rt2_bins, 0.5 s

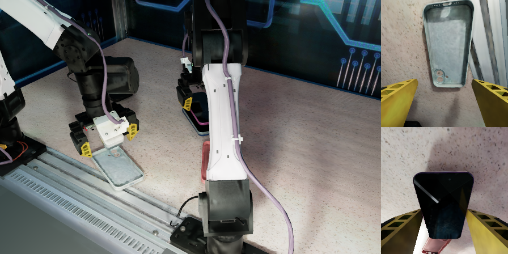R 367 -43 48, 2 2 -100, 79 -62 0, 71. L 97 54 43, 4 -11 -99, -91 42 -8, 93. Camera -371 -460 556, 70 43 -57, 53 -85 1

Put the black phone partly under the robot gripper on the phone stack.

0 131 128 114 126 130 128 173 127 129 116 135 132 142 0
